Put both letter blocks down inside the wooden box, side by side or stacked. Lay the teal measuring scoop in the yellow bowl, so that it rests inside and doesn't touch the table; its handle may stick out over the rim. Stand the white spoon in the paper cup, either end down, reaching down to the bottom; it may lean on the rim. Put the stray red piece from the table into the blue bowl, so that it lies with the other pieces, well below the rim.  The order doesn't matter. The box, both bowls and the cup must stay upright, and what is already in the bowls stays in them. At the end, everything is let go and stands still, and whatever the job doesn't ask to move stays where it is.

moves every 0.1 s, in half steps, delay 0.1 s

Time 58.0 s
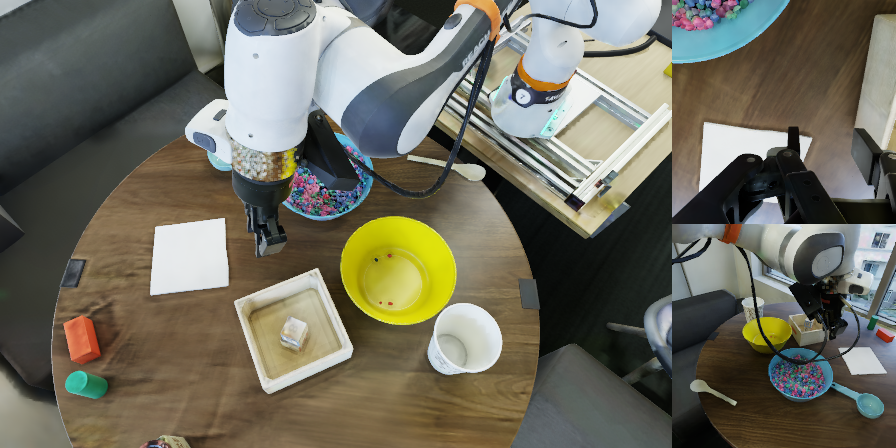C563 R471649320484598485533491406042e575569404

R500506574503552482500
R500506572503552482500
R500506572503552482500
R498506570503552484500
R496506570503552484500
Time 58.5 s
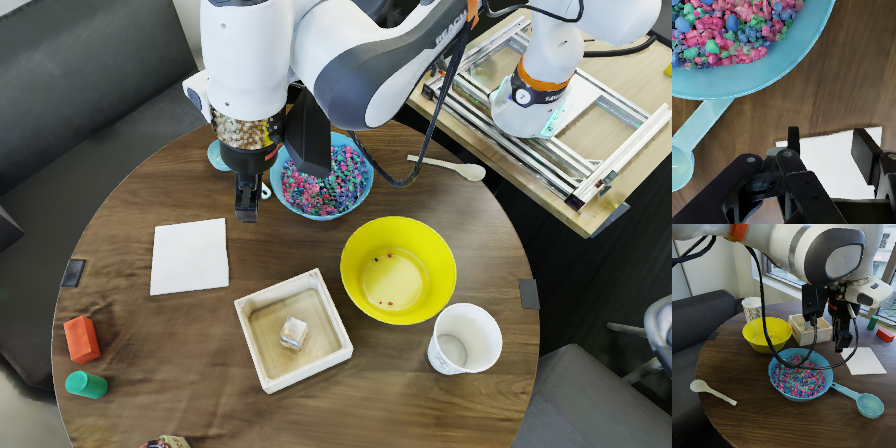C563 R467650334488599492497491400042e574568406

R494506568501552482500
R494508568501554482500
R490510567501554482500
R489514565501552482500
R487520557501548484500
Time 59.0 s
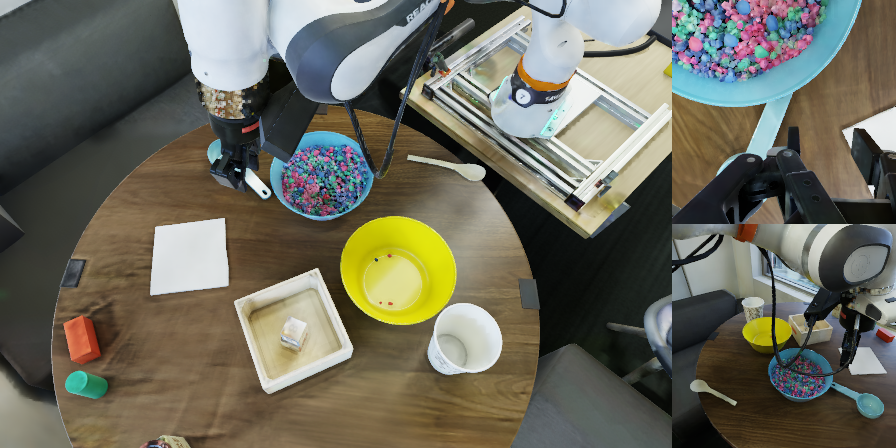C563 R464650349493600497463494407042e573567408

R491520541501536486500
R492526529501530488500
R492528519501524490500
R493528515501520490500
R493526511501518490500
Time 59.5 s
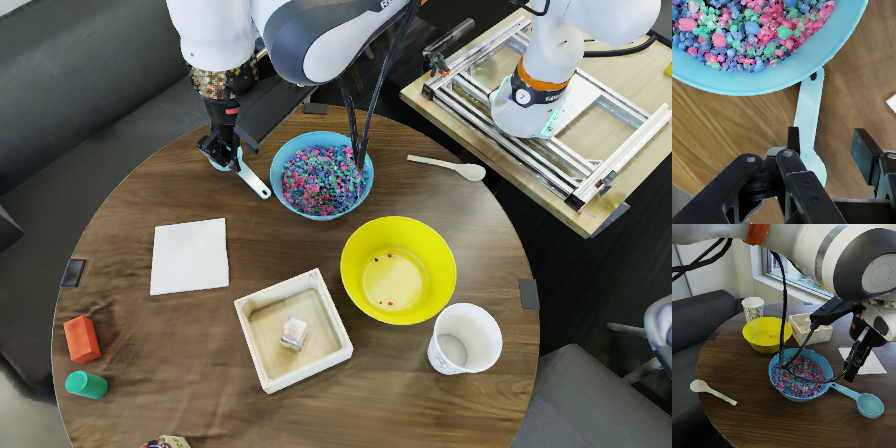C563 R462652358497600498442497418042e572568409

R495524510499514490500
R496520504499510492500
R498520502499506492500
R498522500501506492500
R498526500501506492500
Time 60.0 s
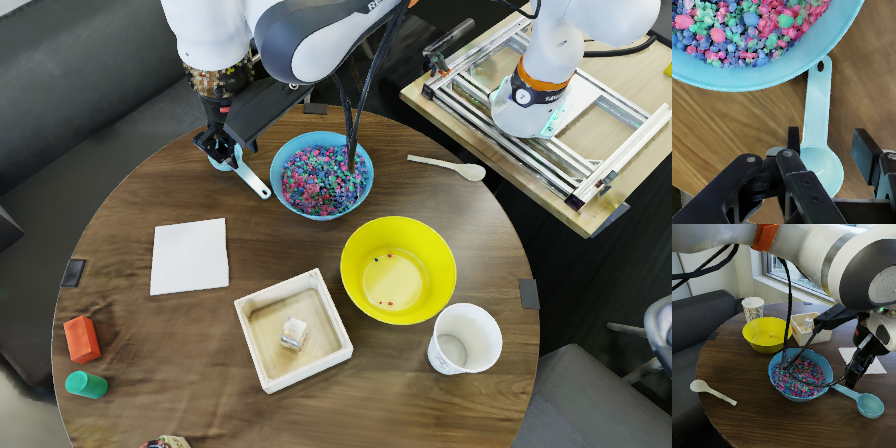C563 R461654361499600498436498423042e570569409

R498526500500504494500
R500522498498502494500
R500516496
R500512494
R500512494
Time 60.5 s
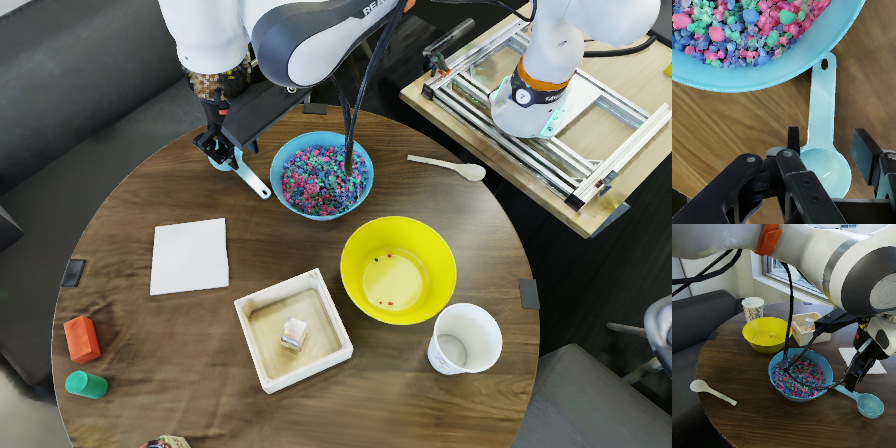C563 R460656362500600499434499425042e570570409

R501512492
R500512494
R500508494
R500504494
R500500496
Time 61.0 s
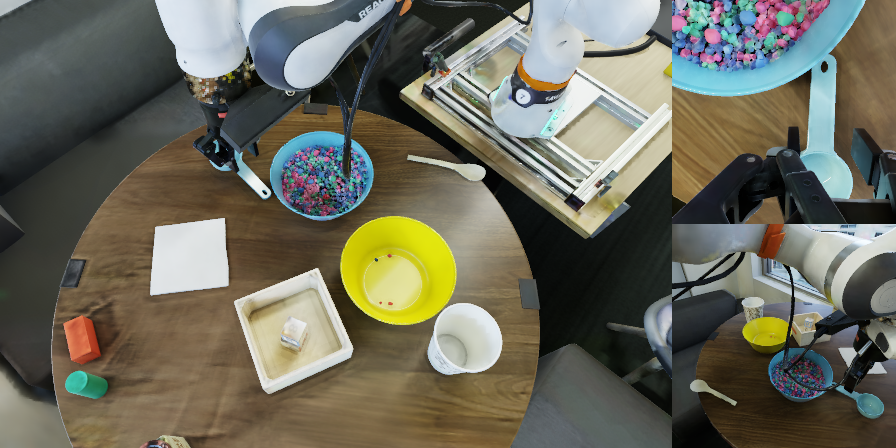C563 R461658361502600498433500425042e569570409

hold
hold
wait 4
R502516498500504500500
R502530496500508500500
R502542496500508500500
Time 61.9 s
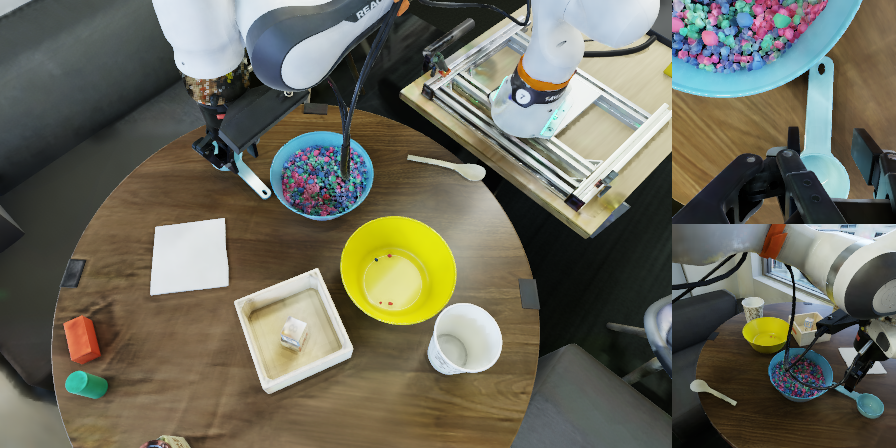C563 R460658360503600498434500425042e568571409

R500548496502508502500
R498544496500508504500
R498534496500508504500
R498526496500506504500
R498522496500506504500
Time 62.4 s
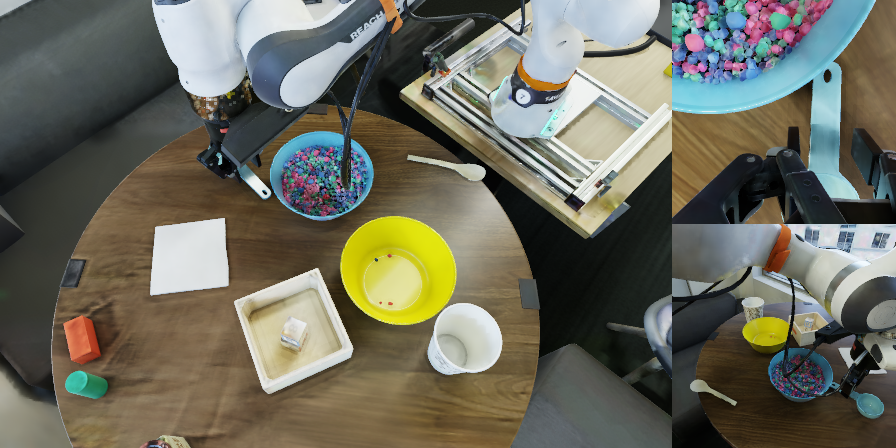C563 R461665360504600499433502426042e567573407

R498522496500506504500
R498522496500506504500
R498524496500506506500
R498520496500506506500
R500514496498506506500
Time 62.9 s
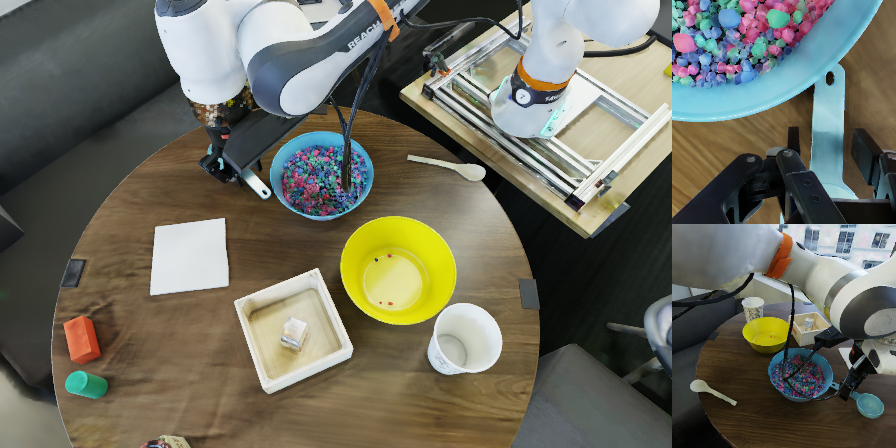C563 R461668360504600499433502426042e566574407

R500508496500506504500
R500506496500506504500
R500504496500504504500
R500504496500504504500
R500504496
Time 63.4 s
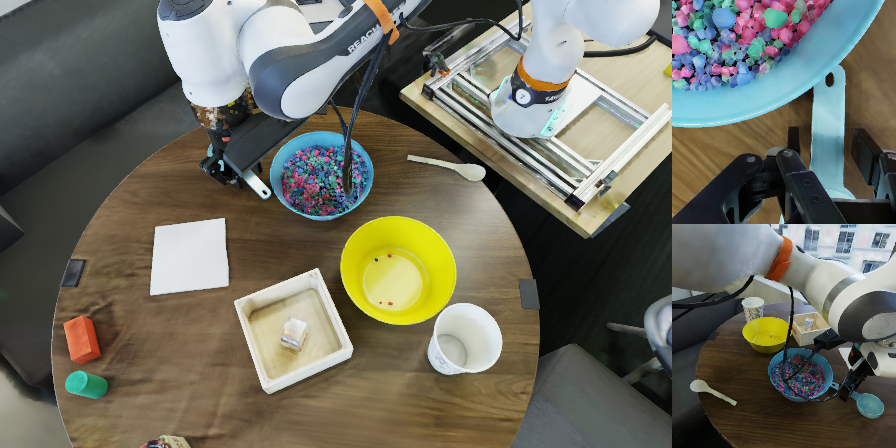C563 R461669360504600499432502427042e566574407

hold
hold
R504496502
R504494504
R502494506
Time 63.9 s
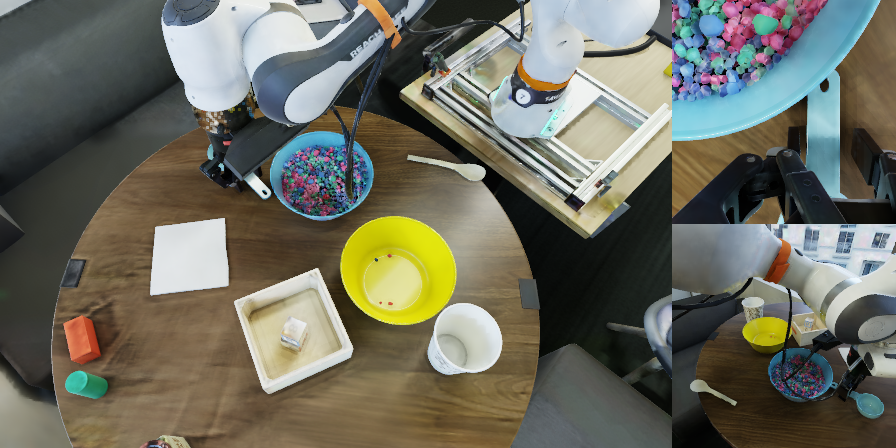C563 R460670359503600498431501428042e566574407

R502494506
R502496506
R502498504
hold
hold
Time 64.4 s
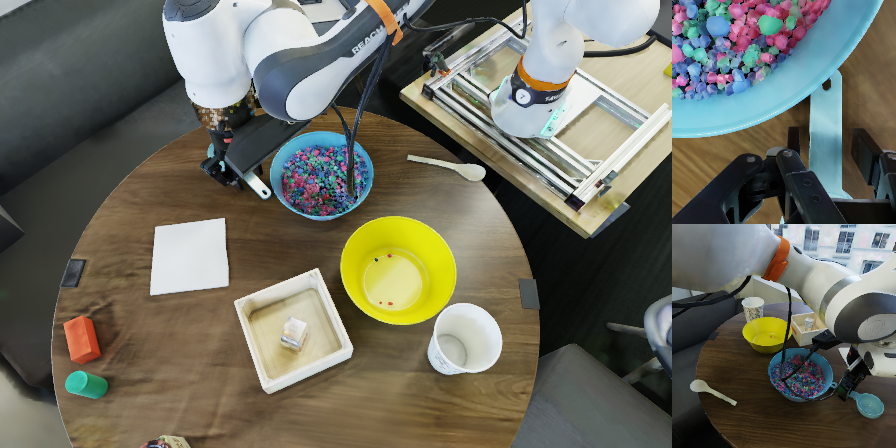C563 R461669360503600498431500428042e567573407

hold
R498500502500500500460
R498500502500500500460
R498500502500500500460
R498500500500500500469
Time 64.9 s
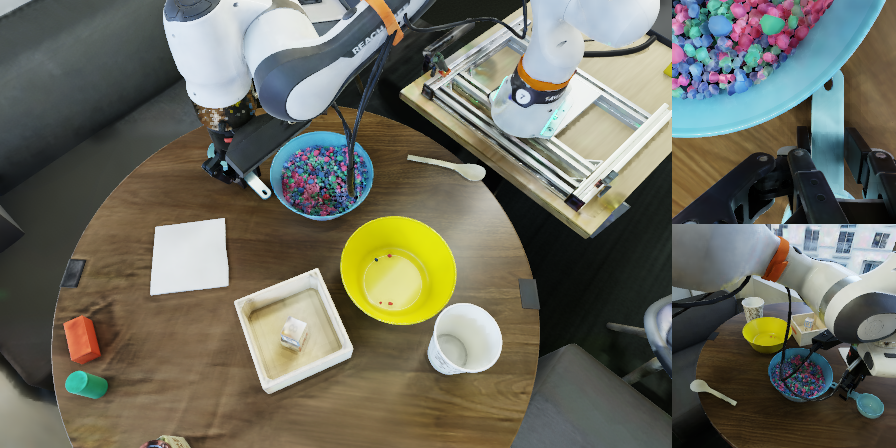C563 R461670360503600498431501428027e567573407

R498500500500500500476
R498500500500500500477
R496496496500500500477
R493494493
R485478487
R479464482
R479428482
R483400485
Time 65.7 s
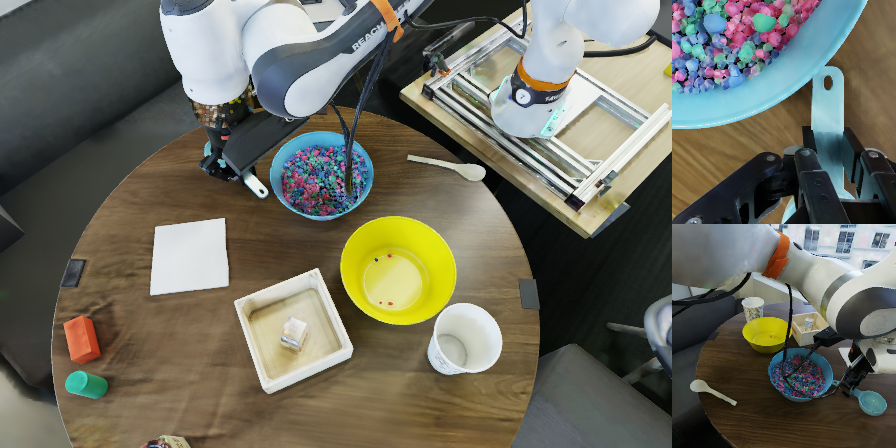C563 R460666359501600498431499428023e567573407

R497382484500500496490
R511374483500498494490
R538400473497494488490
R559430463495492484490
R568458453491490481490
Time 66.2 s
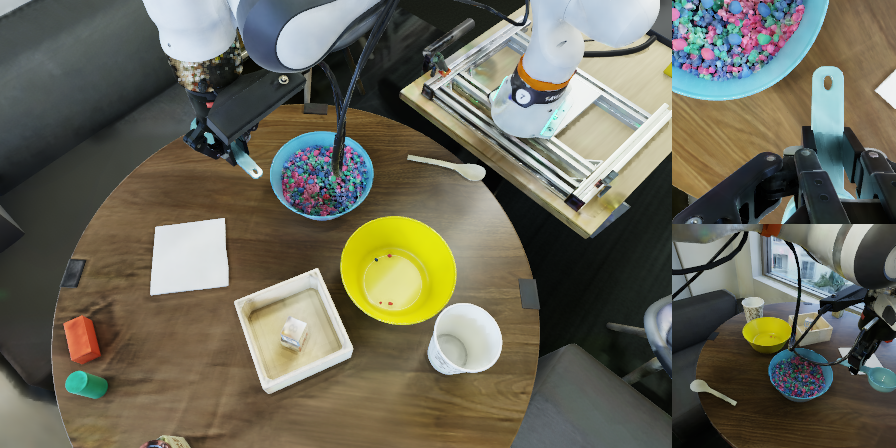C563 R461646356503600497433500426023e568572408

R579476444490488479490
R583484441488488479490
R589484441486486477490
R572488456488488481490
R576486460488486481490
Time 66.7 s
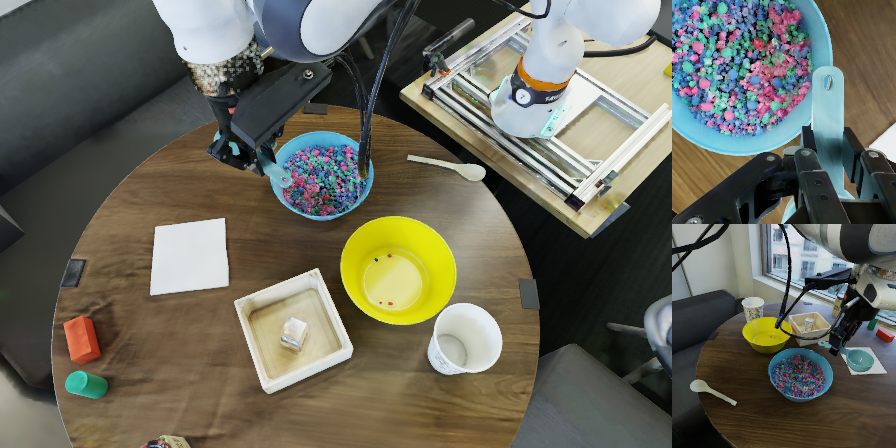C563 R474642346513599493437503422023e571570407

R580486458488486479490
R592484451486484477490
R576486460488486481490
R577486460488486481490
R582486459488486481490
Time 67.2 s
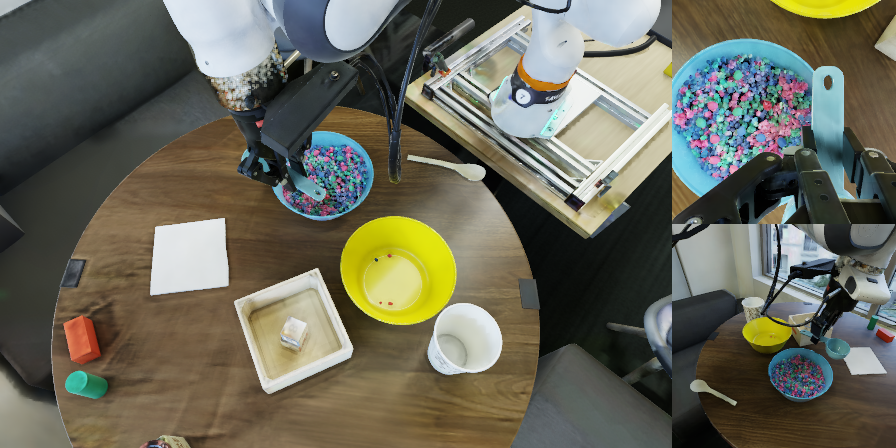C563 R486640338524597489443504418023e573568407

R590484453486484477490
R573486462488488481490
R575486462488488481490
R579484460486486481490
R590482453486484479490
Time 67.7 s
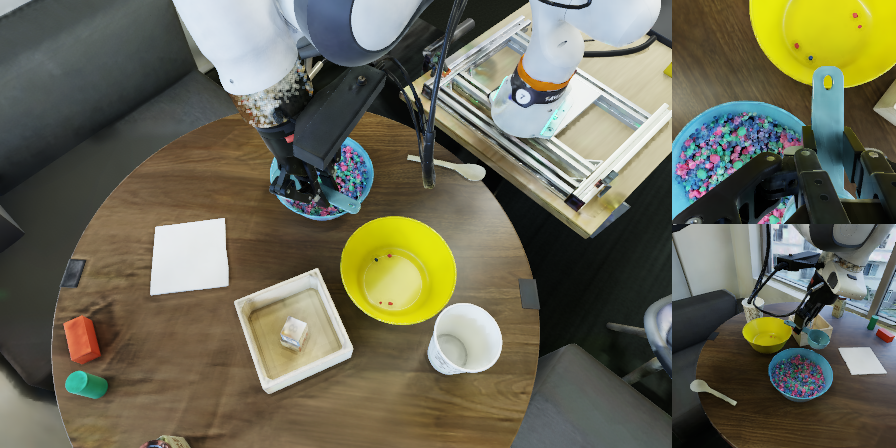C563 R498638330533593486449505414023e575567407

R573484464488488481490
R575484462488488481490
R577484460486486479490
R586482455486484477490
R569484464487488483490
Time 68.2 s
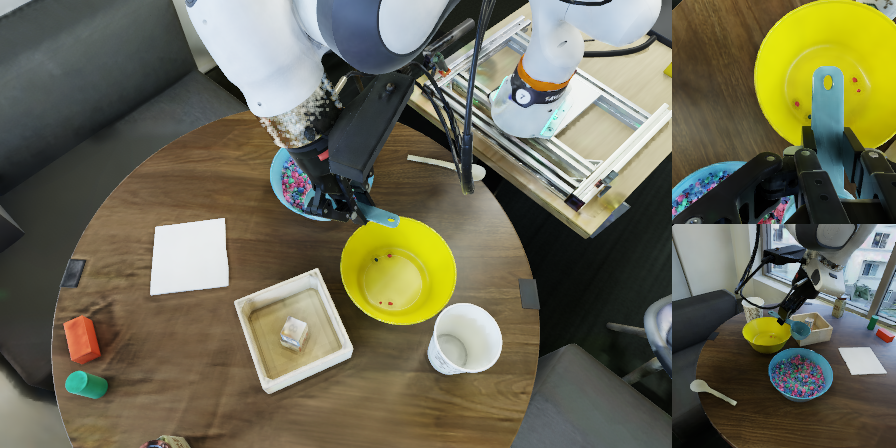C563 R512637323544588483456505410023e577566406

R571484462487488483490
R577482460486486481490
R582482459486486479490
R569484466488488481490
R561492471489490483490
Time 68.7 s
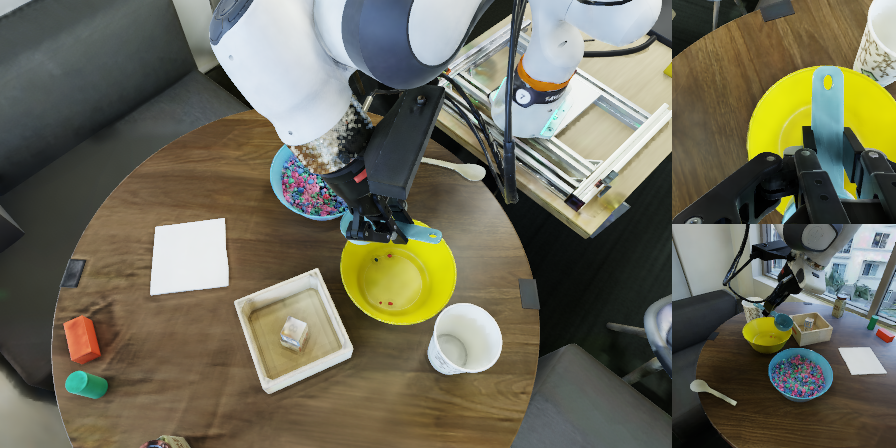C563 R525635315553583481463503407023e578566405

R552500474489490485490
R546504478489492485490
R540504481491492487490
R532504483491494489490
R523500484491494491490
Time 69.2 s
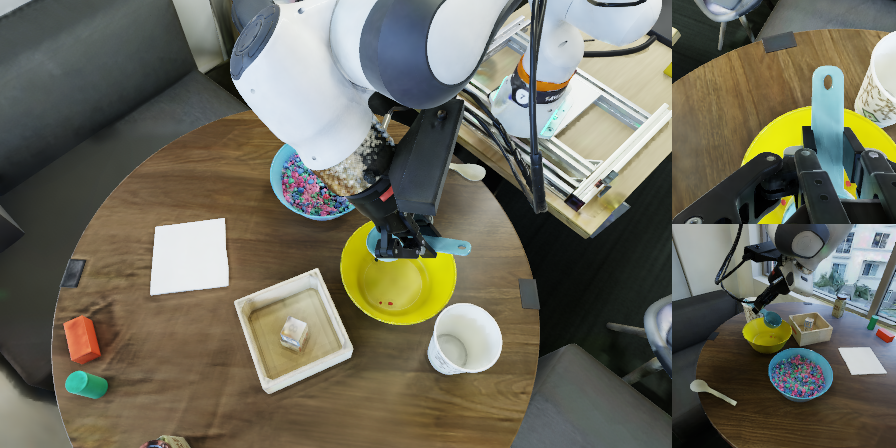C563 R533636310559579482467503406023e579566404

R517504485493496491490
R511508487493498493490
R509512489493498493490
R507514487493498493490
R503512484492500495490
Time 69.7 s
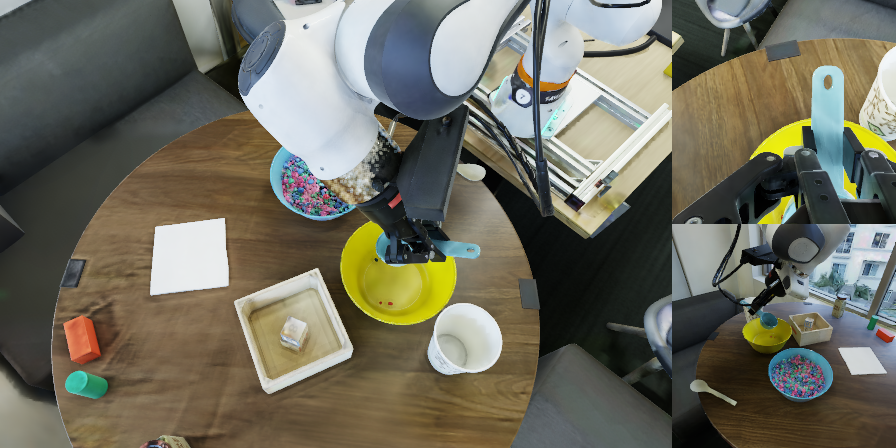C563 R536638310561577482469503405023e579566404

R501508484492500495490
R499504484492500497490
R497500484492500497490
R497500484492500497490
R497498484494500498490
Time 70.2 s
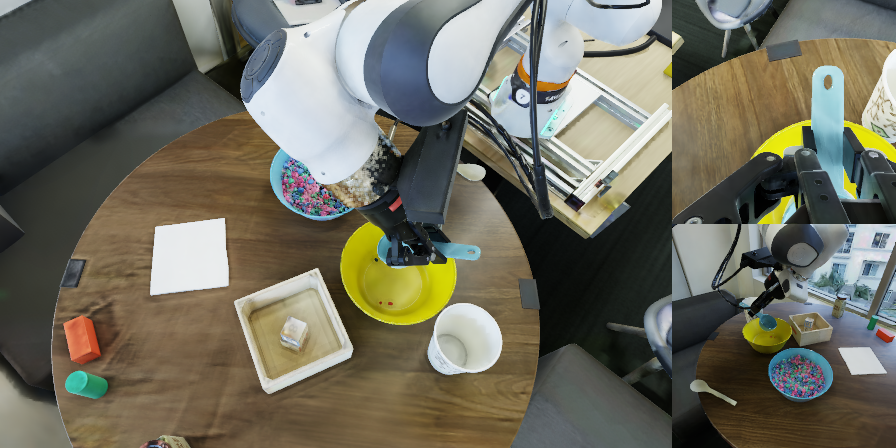C563 R537639310562576482469502405023e579566404

R497500488
R497500492
R494500496
R494498498
R494496498
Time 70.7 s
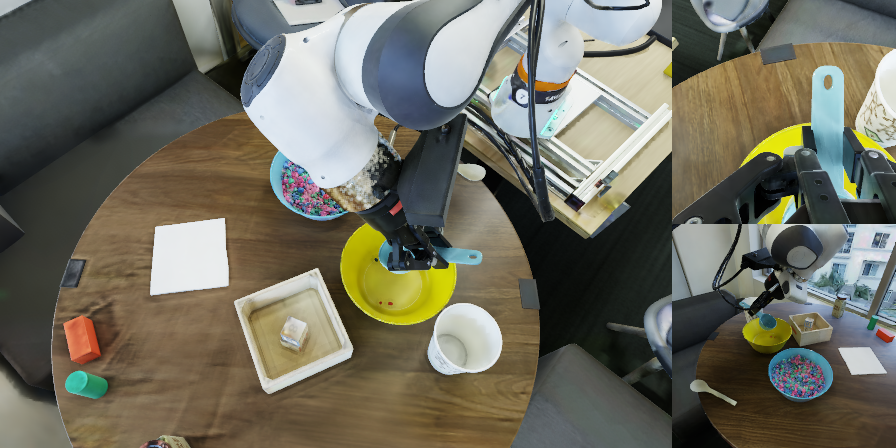C563 R537640308563575480469501405023e578566404

R496496500
hold
hold
hold
hold
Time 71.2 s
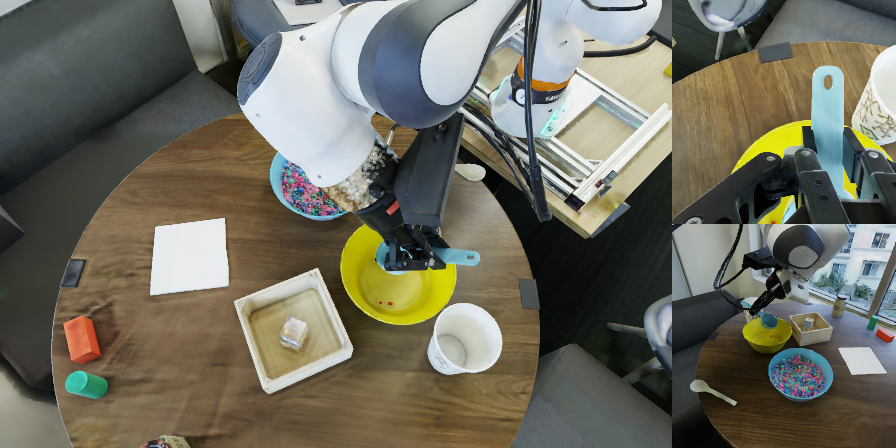C563 R536639308562575480469500405023e578567404

hold
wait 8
R500512498
R500524496
R500540494
R500550494
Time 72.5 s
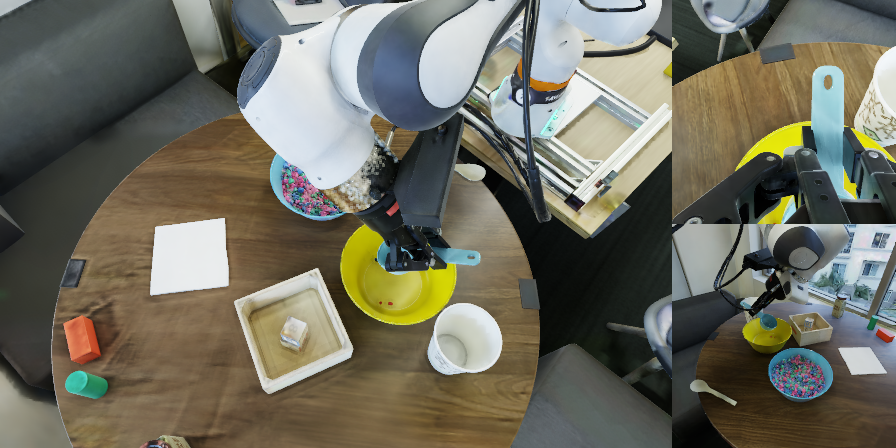C563 R536640308563575480470501405023e578567403

R498558494
R498560494
R500546496
R502542496
R502536496496500506490
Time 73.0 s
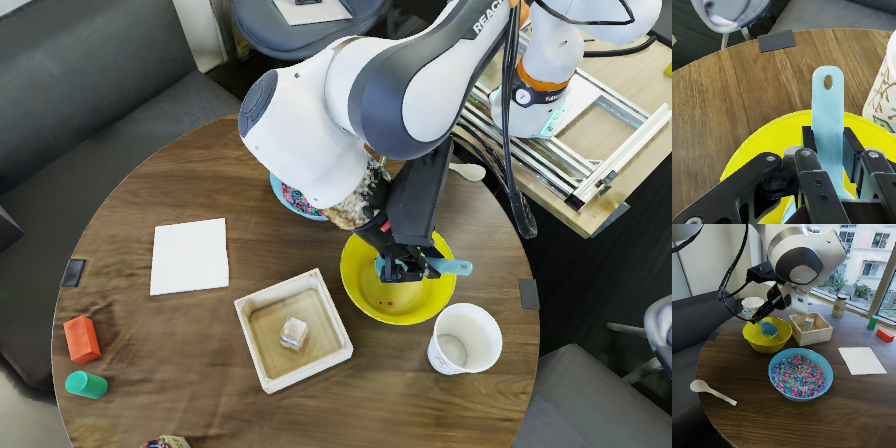C563 R536648308564574481469503405023e576569402

R502534496496500506490
R502530498496500504490
R502528498
R502528496
R500530496496500506490
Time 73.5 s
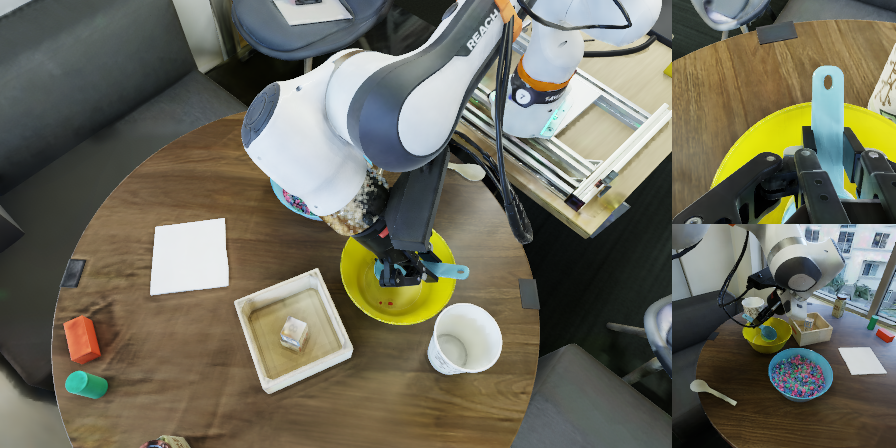C563 R536652308564574481469503405023e575570401

R500530496496500506490
R502526496
R502520496
R502516496
R502512494
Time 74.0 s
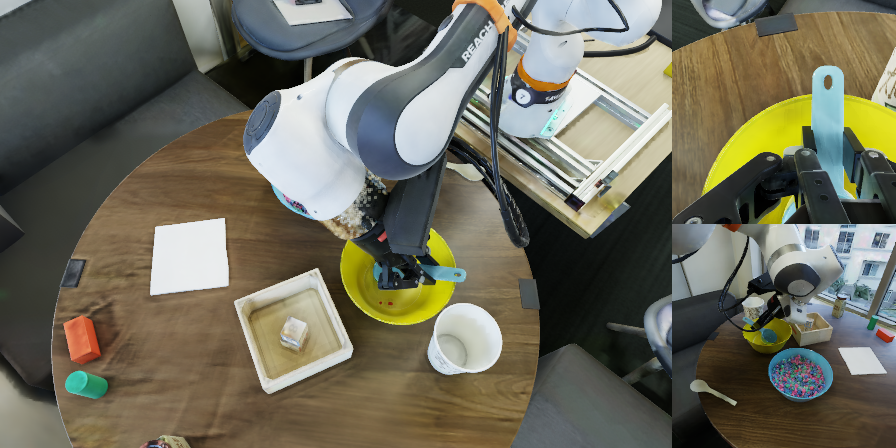C563 R536655308564574481469502405023e575570401

R502512494
R502512494
R504510496
R504504498
R504498500
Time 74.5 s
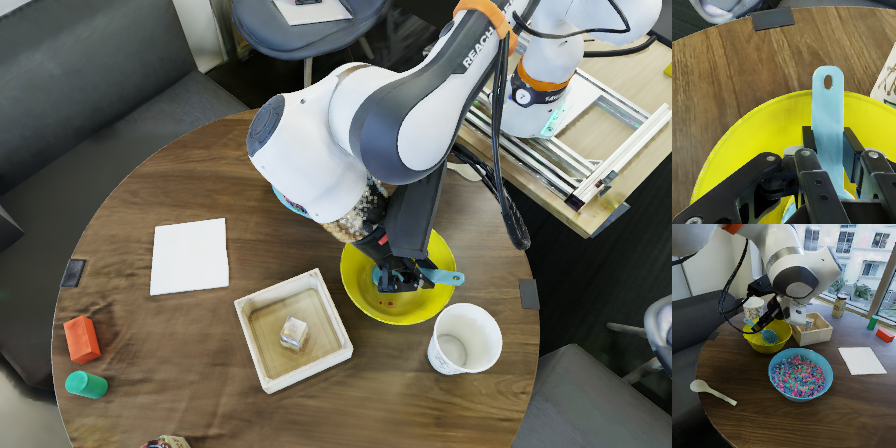C563 R536657307563575480470501405023e575570401

R502496502
R502494504
R502494504
R500496504
hold
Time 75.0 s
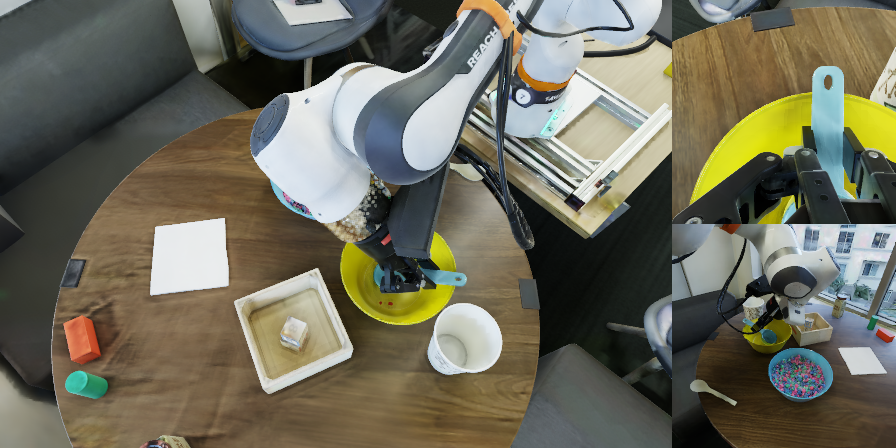C563 R537657307563575480470500405023e576570401

hold
hold
hold
hold
hold
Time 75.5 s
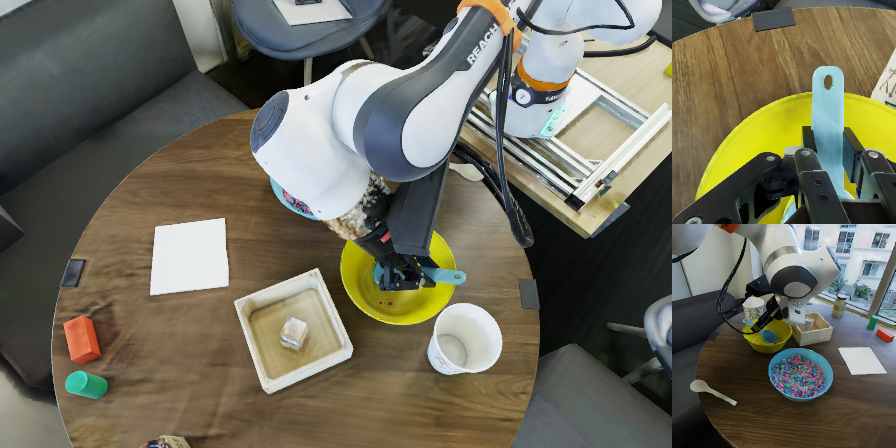C563 R536657308563575480469500405023e576569401

R500500498500500500517
R500498498500500500517
R500498498500500500517
R500498500500500500510
hold
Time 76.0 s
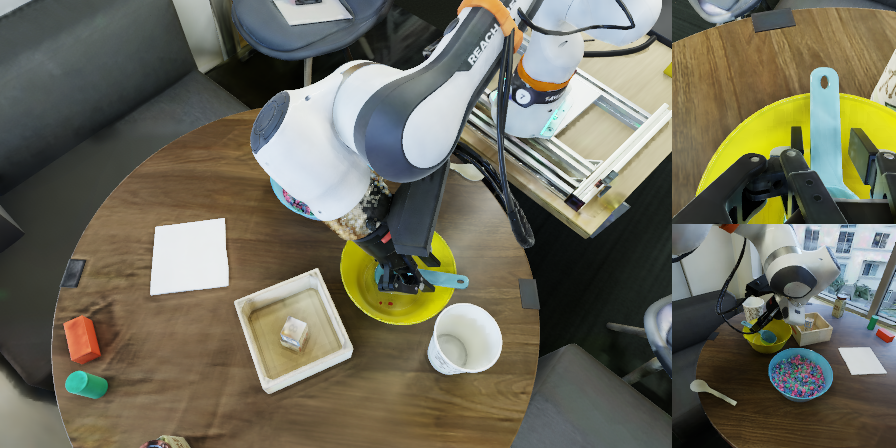C563 R537657307563575480469500405039e576569401

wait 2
R496490502
R492482501
R485464515
R480448526
R487448555504498500500
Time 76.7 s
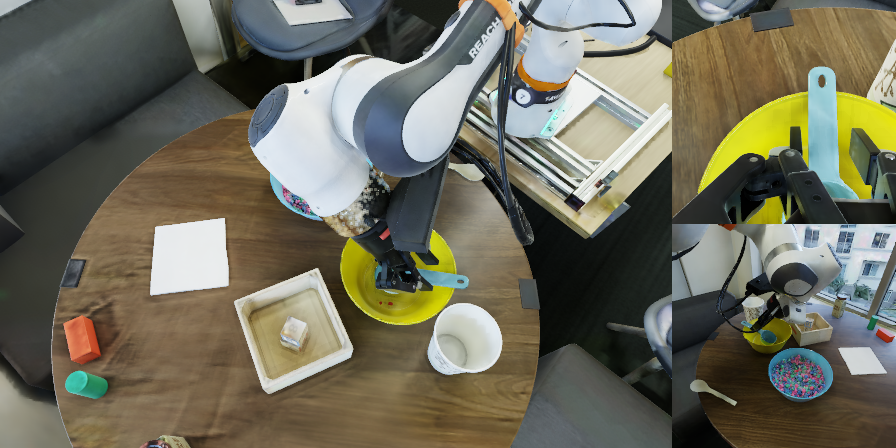C563 R535655308562576479469499405040e577568402

R496454578504498502500
R503468583506498504500
R512484597506498504494
R519496608507496507494
R523504616507496509495
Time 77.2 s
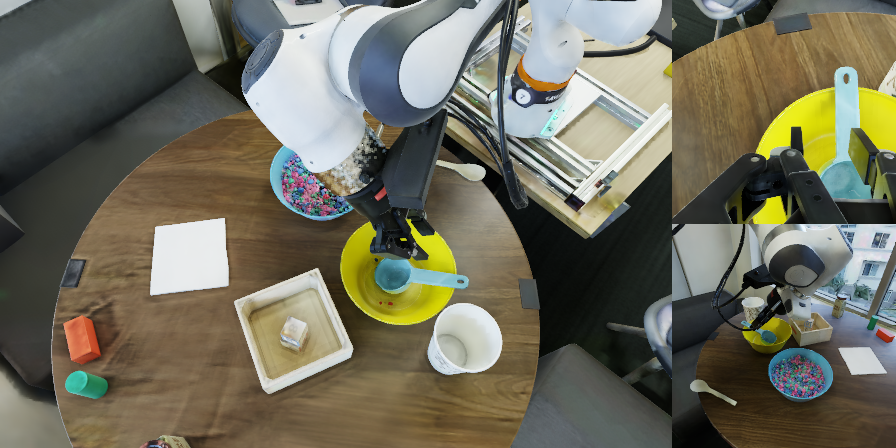C563 R533647318560577478468498405036e581563408

R522510618507496511500
R520514618507498511500
R521516616507498513500
R519522614505498512500
R519526612505496512500
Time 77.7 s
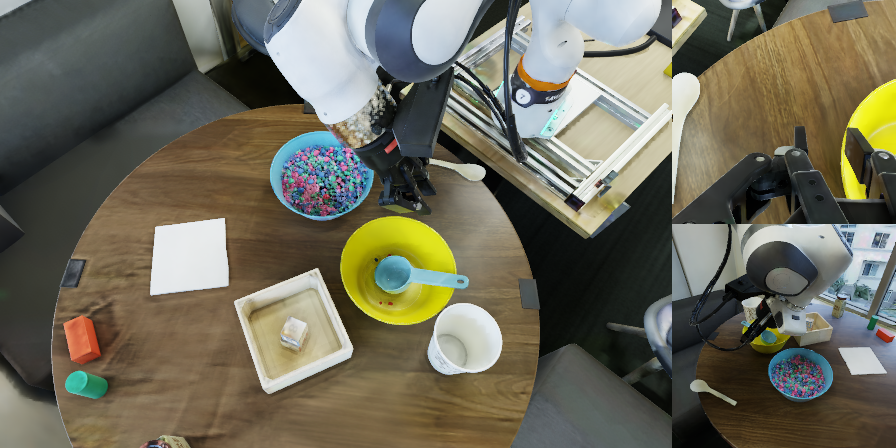C563 R536648336558579480468500405033e589556417

R519530610505496512500
R517532610507496513500
R515532610507498513500
R514530603507498513500
R510520579505498512500
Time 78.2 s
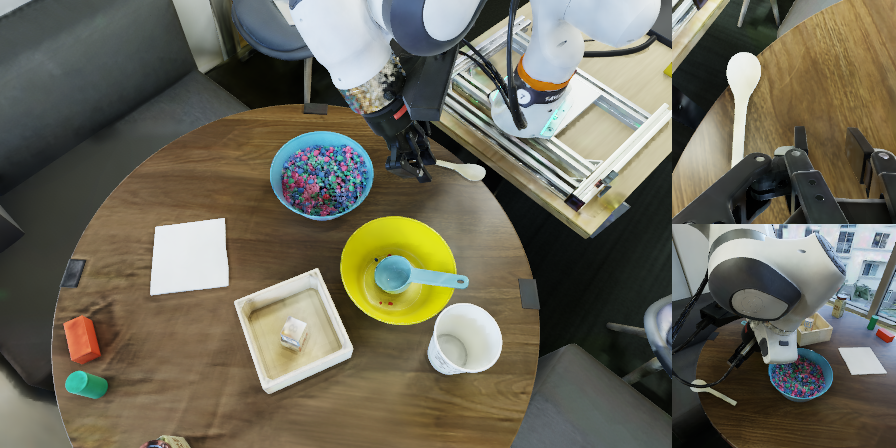C563 R539653354554582482469500405033e597552425

R508520569505496510500
R505518559505496510500
R501520556505496510500
R498520552505496510500
R496516546505498508500
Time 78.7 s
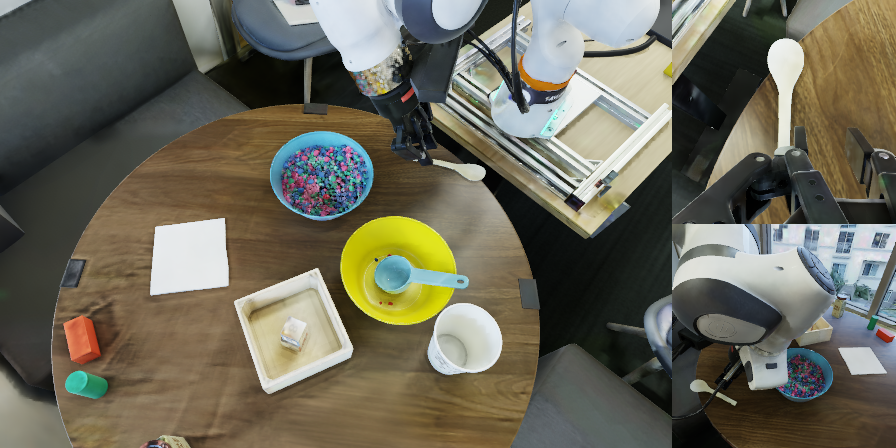C563 R542657365551584482469499405033e602550430

R497512540505498508500
R493508532505496506500
R494508528505496506500
R492510525505496506500
R490512527505496506500
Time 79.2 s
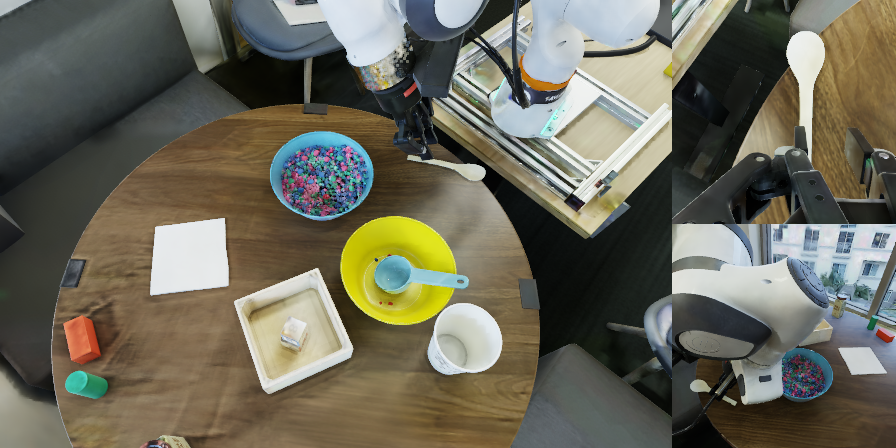C563 R543659369550585482468499405033e604549432

R490514527505496506500
R488510525505496506500
R488506521505498506500
R489502517505498506500
R489498515505496506500
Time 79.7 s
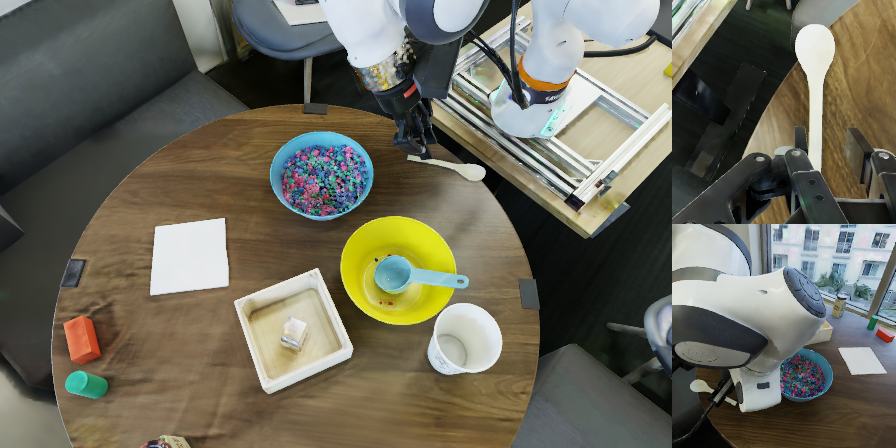C563 R543661371550585482468499405033e604549432

R489498515505496506500
R487498515505496506500
R489498511504498504500
R494498505
hold
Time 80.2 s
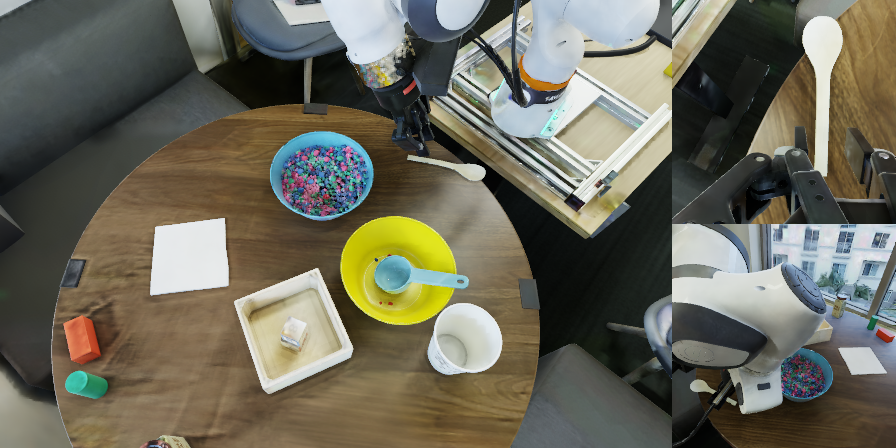C563 R542661373548586484469500405033e605549433

hold
hold
hold
hold
hold
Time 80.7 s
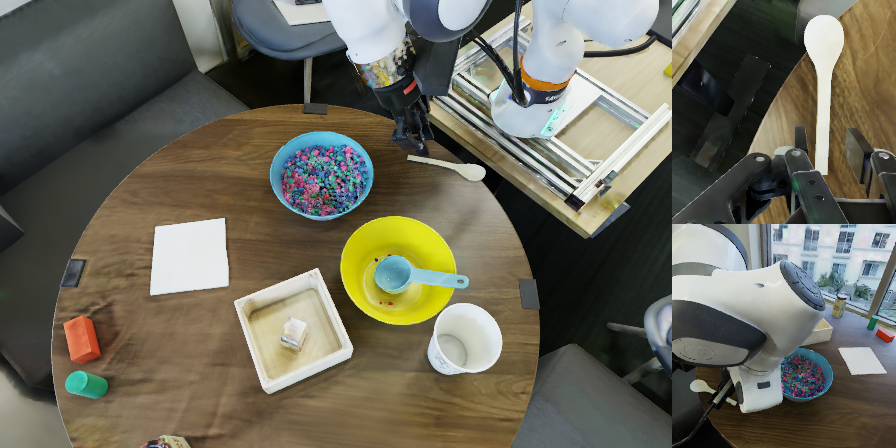C563 R542661373548587485470500405033e605549433

hold
R496506498
R494512498500504500500
R492516495
R492522495500506498500
R496524496500506498500
R498526494500506498500
R500526494
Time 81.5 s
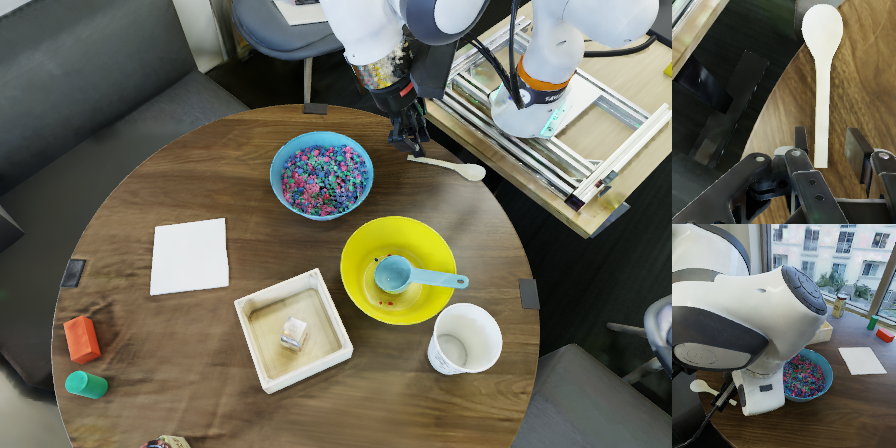C563 R540663373547587484469500405033e604549432

R503526492
R505528492
R505526492
R505526490
R505526490
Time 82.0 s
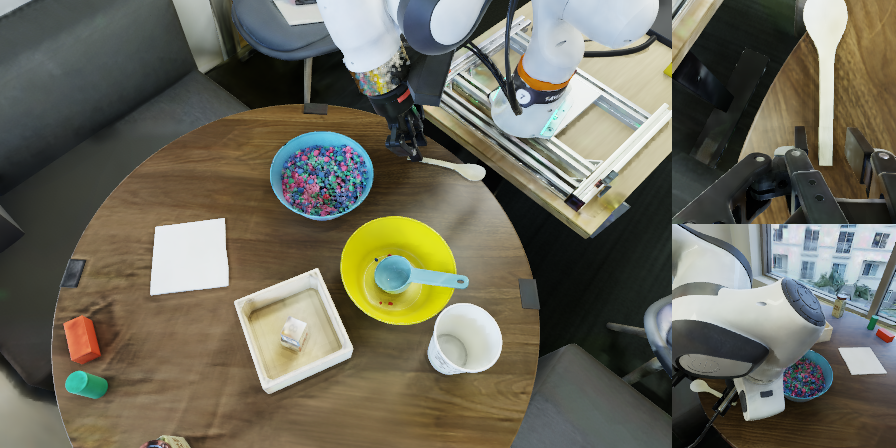C563 R540667373546587485468500405033e603550431

R505526490
R505528490
R507526489
R507526489
R507526489496502496500
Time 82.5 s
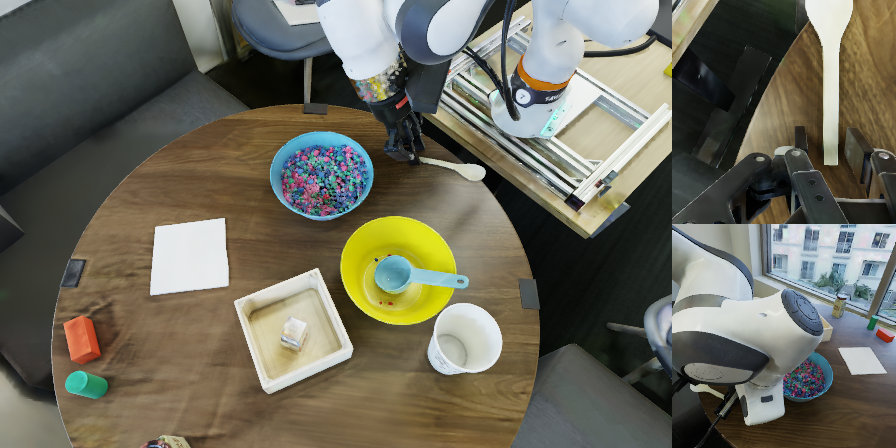C563 R540670373546588485467501405033e601550430

R500500500500500500500
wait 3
R500500500500500500466
R500498500500500500466
R500498500500500500468
R502500500500500500478
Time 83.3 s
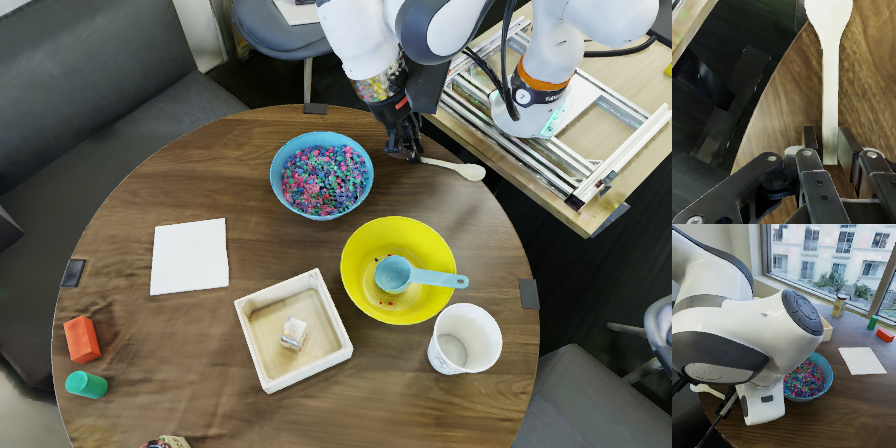C563 R539670373546588485467501405017e601550430

R502500500500500500488
R502500500500500500491
R502500500500500500491
R502488498500500500491
R502478496500498502491
R500454474497492510491
R502434452495484518491
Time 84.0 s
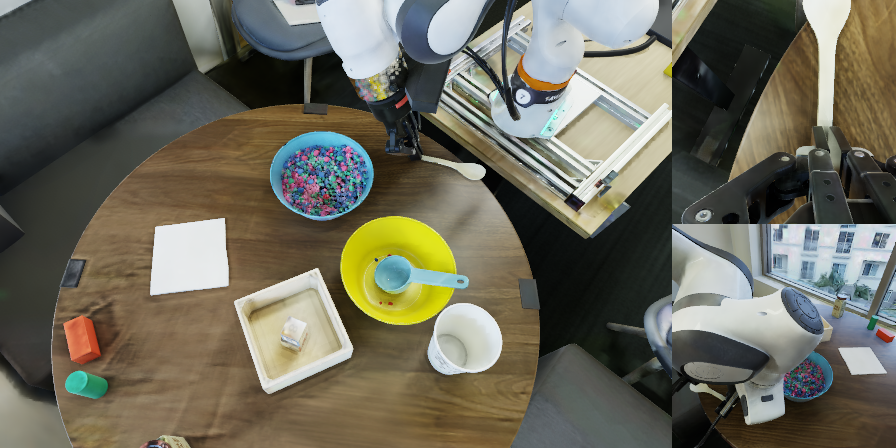C563 R539669373545588485468501405008e602550431

R503420420492476527491
R504416400491470535491
R503418390489468539491
R501422386489466541491
R499426388489468541491
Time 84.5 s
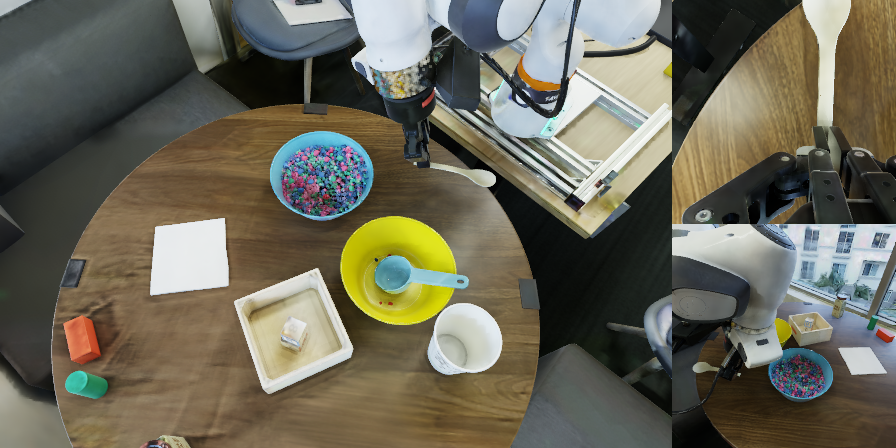C563 R539656358530594486485490402008e609549433

R497428389489468541491
R495428389489466541491
R495428389489466541491
R495428387489466541491
R495430387489464541491
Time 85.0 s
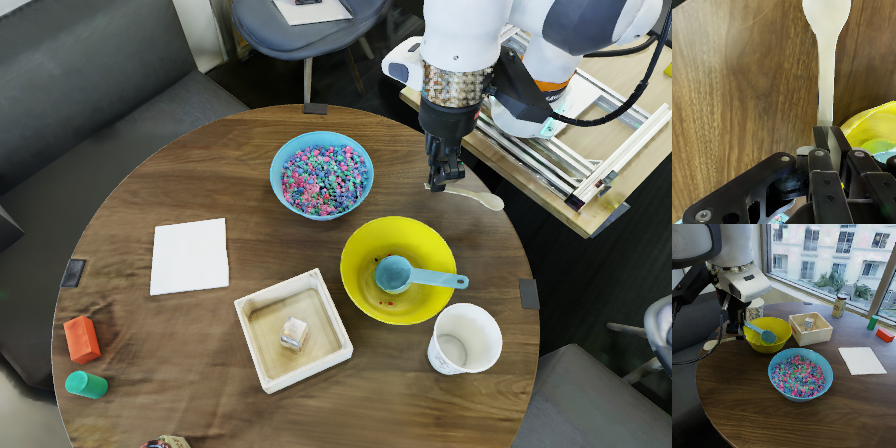C563 R538642337506598482510482402008e614548434

R495430385489464541491
R495430385489462539491
R493432385489462539491
R492434383489462539491
R490436379491462539491
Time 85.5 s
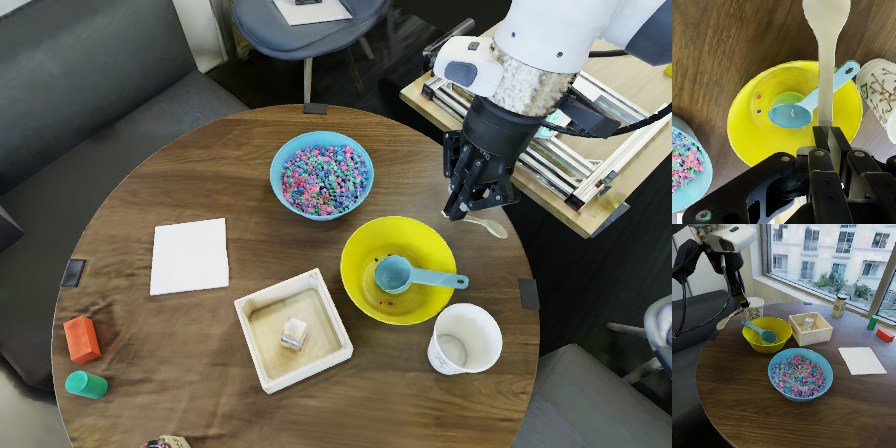C563 R538627317483595473536481409008e616548432

R490438377491462539491
R490440373491462539491
R488440373491462539491
R488448379491464537491
R489458391493466532491
